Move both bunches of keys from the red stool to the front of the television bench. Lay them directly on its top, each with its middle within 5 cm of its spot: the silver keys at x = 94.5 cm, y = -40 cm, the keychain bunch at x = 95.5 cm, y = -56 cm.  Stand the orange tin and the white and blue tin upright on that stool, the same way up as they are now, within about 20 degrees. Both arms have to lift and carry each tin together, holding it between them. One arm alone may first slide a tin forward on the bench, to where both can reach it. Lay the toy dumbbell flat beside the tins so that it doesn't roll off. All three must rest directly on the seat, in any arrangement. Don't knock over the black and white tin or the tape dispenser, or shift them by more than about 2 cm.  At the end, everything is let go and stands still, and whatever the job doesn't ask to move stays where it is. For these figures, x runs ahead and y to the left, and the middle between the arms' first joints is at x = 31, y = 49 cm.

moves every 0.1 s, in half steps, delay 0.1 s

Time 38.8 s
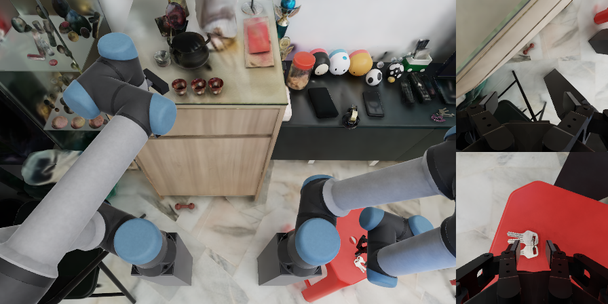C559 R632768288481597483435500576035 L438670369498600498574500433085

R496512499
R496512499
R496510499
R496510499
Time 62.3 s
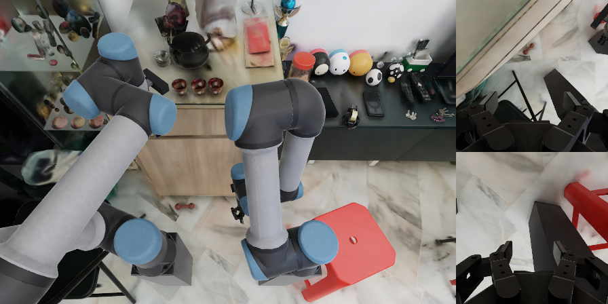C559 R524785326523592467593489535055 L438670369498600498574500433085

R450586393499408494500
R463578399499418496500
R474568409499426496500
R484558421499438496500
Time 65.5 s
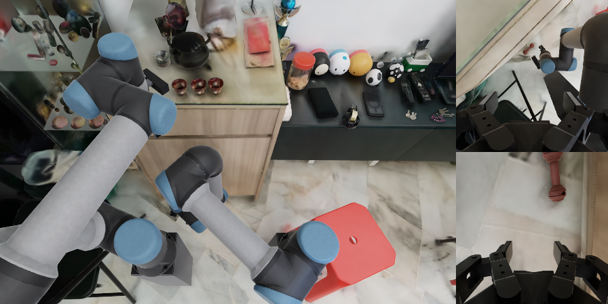C559 R458854358518597515514482597055 L438670369498600498574500433085

R382588597515466510500
R405570576513472508500
R433548554509480505500
R458530536506488503500
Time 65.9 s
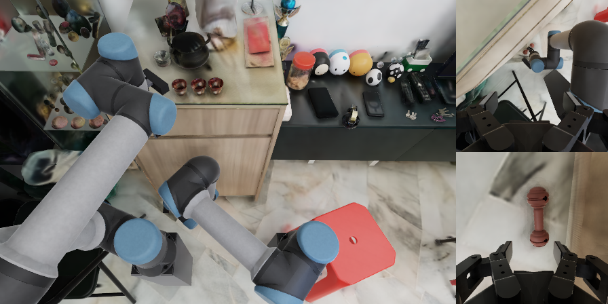C559 R442867372510597524500476597055 L438670369498600498574500433085

R477516521504494503500
R490508511
R495504505
hold
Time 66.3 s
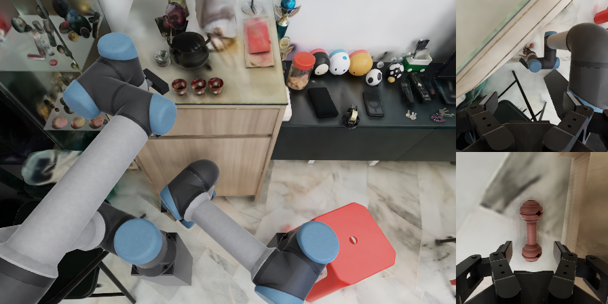C559 R439869374508596526497474597055 L438670369498600498574500433085

hold
hold
hold
R502510500507496505480
R504520501515494510480
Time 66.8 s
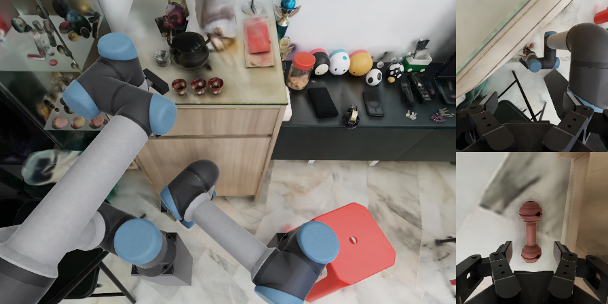C559 R439869374508596526497474596055 L438670369498600498574500433085

R506528501520494515480
R506532501522494516490
R504532501522494516489
R504532501520494513500
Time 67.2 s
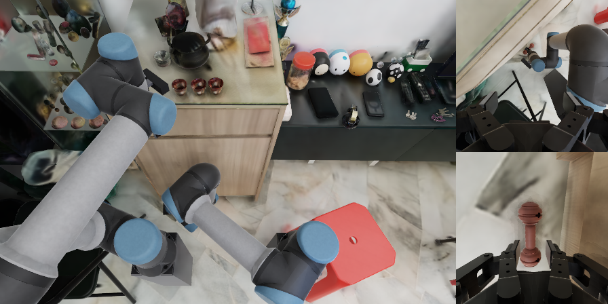C559 R439872374502594533497467594035 L438670369498600498574500433085

R504528501518494513500
R504526501516494513500
R502518500511496508500
R502518502507498505500
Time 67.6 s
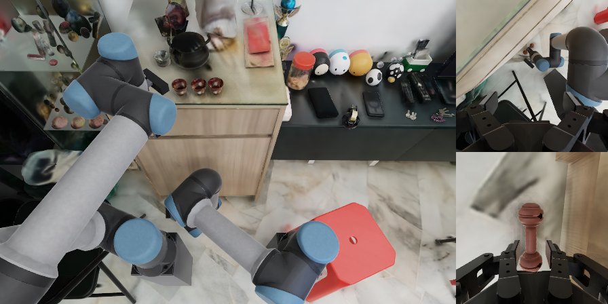C559 R440876374496591540496460591035 L438670369498600498574500433085

R499516504
R499516506
R499516506
R499514506502500502500
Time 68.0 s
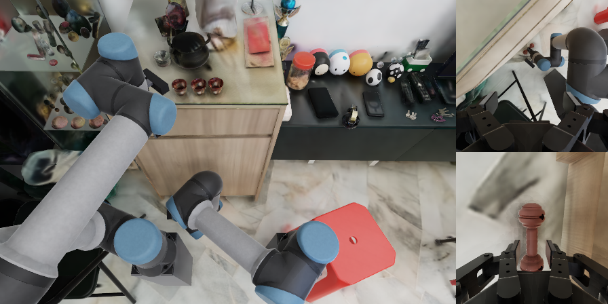C559 R440878375494590542496457590035 L438670369498600498574500433085

R501514506
R501512506
R501510506
R501510506
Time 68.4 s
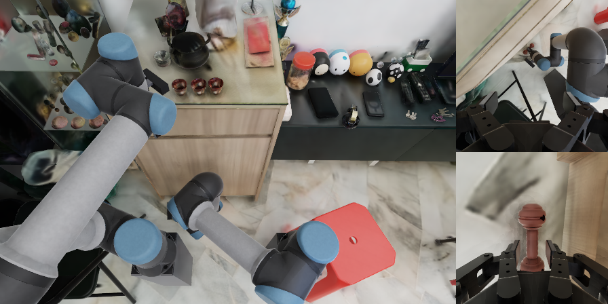C559 R440879375494590543497457590035 L438670369498600498574500433085

R501508504
R501508504
R501508504
R499508504
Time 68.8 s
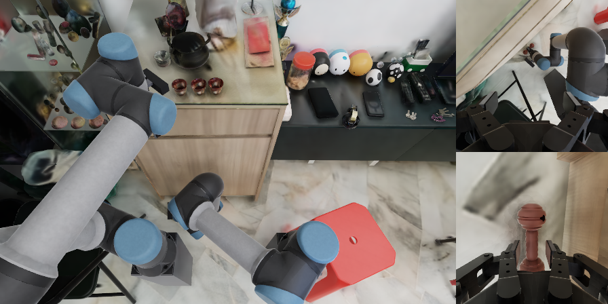C559 R440880376493590543497457590035 L438670369498600498574500433085

R499508504
R499508504
R501508504
R501508504
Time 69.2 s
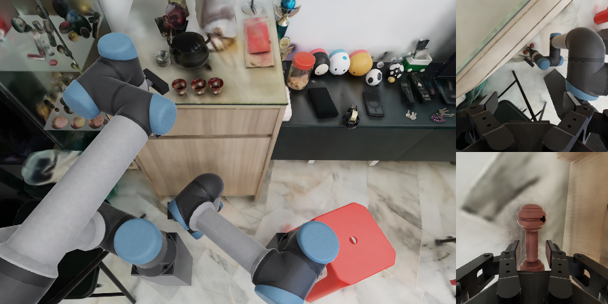C559 R439881376493590543497456590035 L438670369498600498574500433085

R501508504
R501508504
R502508502
R502506502
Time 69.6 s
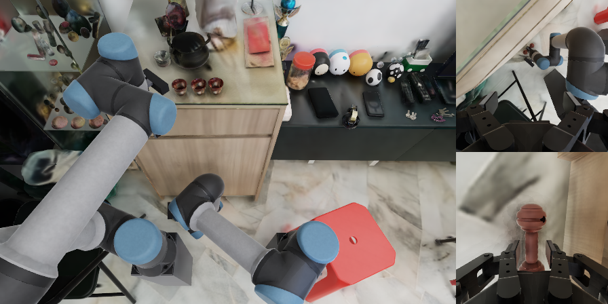C559 R439882377493590543497456590035 L438670369498600498574500433085

R502504500
hold
hold
hold
R500502500500500500465
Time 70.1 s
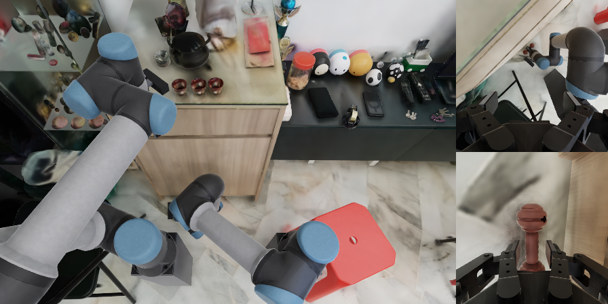C559 R439882377493590543497457590035 L438670369498600498574500433085

R500500500500500500465
R500500500502500500465
hold
R500500500502500500474
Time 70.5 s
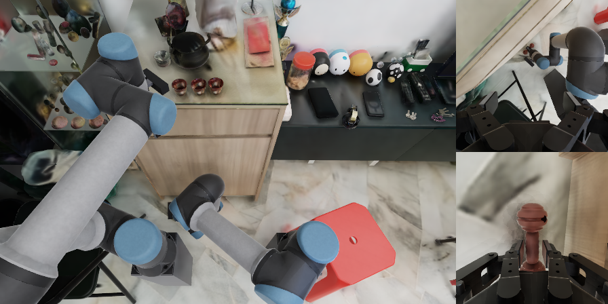C559 R440883377493590543497457590020 L438670369498600498574500433085

R500500502500500500487
R500500500500500500487
R500500500500500500487
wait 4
R500488498
R499476496
R499468494
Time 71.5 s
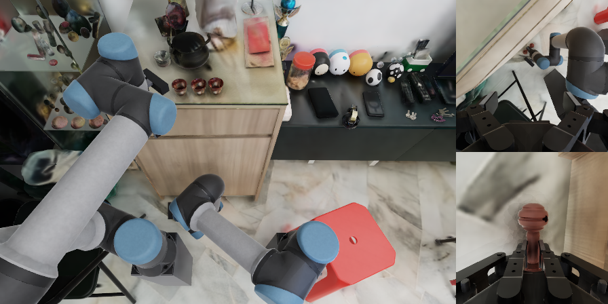C559 R440882377493590543497456590013 L438670369498600498574500433085

R497460491
R496454487
R496452485
R495450483
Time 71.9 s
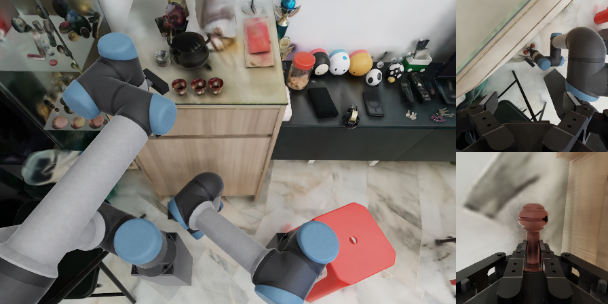C559 R440879375494590543497457590013 L438670369498600498574500433085

R495448483
R495448483
R494450485
R494460489
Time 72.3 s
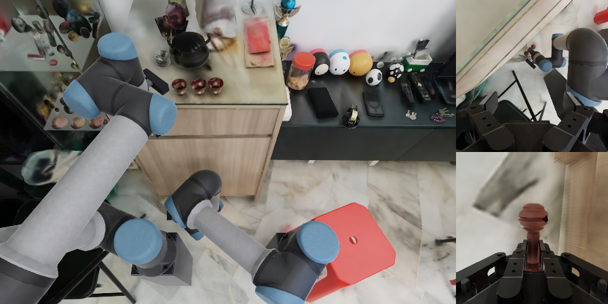C559 R440874373494590543497457590013 L438670369498600498574500433085

R495472495
R494480499
R494486501
R494490501
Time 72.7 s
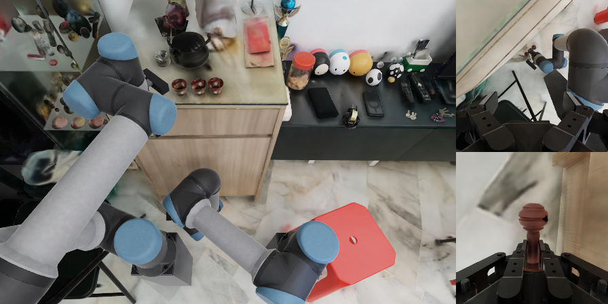C559 R440871372494590543497457590013 L438670369498600498574500433085

R494492501
R494492501
R496494501
R498496502
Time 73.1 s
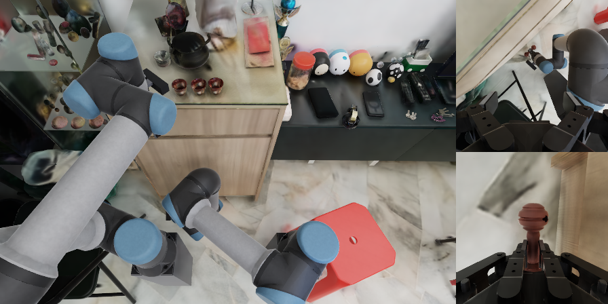C559 R440870372493590543497456590013 L438670369498600498574500433085

hold
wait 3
R506500499
R517490493496508499490
R535476485490518498490
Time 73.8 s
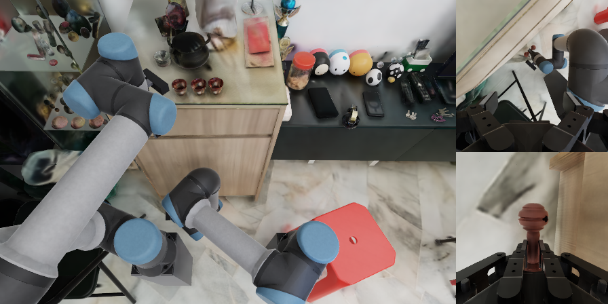C559 R440869372493590544497456590013 L438670369498600498574500433085

R559458473484530498490
R583436458476542496490
R610414440472554496490
R638392420469564493490
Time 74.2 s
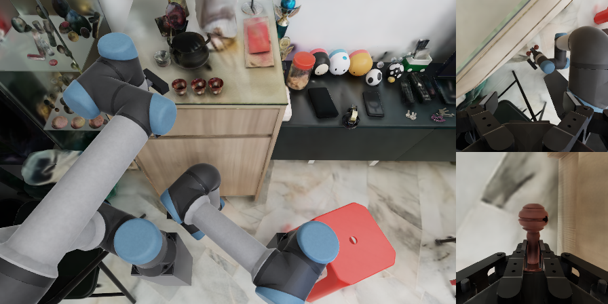C559 R446865369498592539506461592013 L438670369498600498574500433085

R661370399467574491490
R683348376466582487490
R645378399474566488490
R658364383474570486490
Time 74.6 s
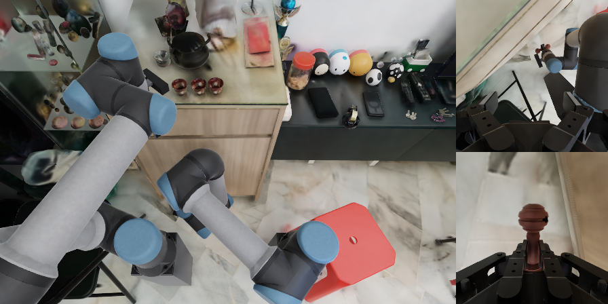C559 R466848356513597523536474590013 L438670369498600498574500433085

R669352364474572482490
R634380389480558485490
R652362368480564483490
R663348351481568479490
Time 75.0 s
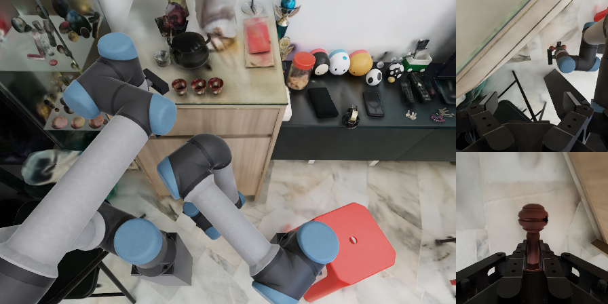C559 R482834344522597510555479581013 L438670369498600498574500433085

R630378378484554483490
R641364362485558479490
R644360352485558477490
R647354345488560476490
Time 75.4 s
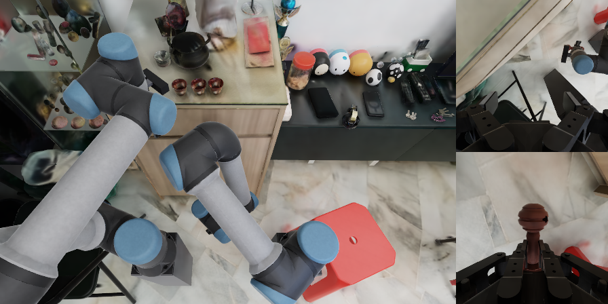C559 R499818329531595497572479567013 L438670369498600498574500433085

R616386376489546480490
R605394383491542480490
R588412400493534483490
R569430420494528487490
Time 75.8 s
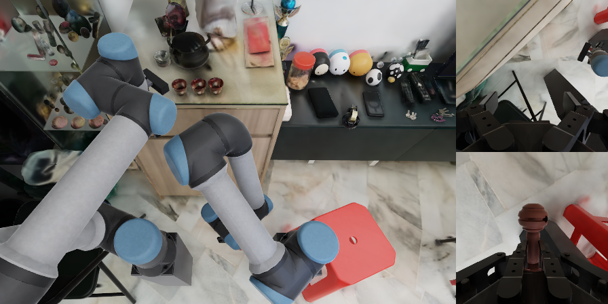C559 R514803313537592486582475551013 L438670369498600498574500433085

R547452443495520491490
R528470464497512495490
R515484480498506498490
R508492489
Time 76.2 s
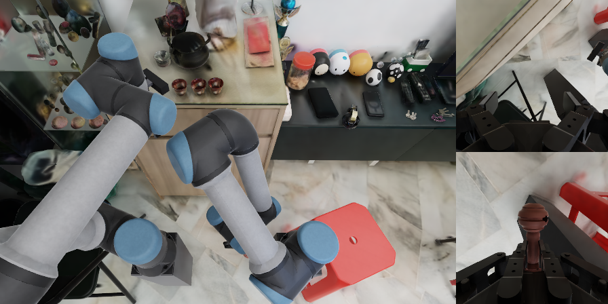C559 R521796305540590481585472544013 L438670369498600498574500433085

R505496495
R503498496
hold
hold
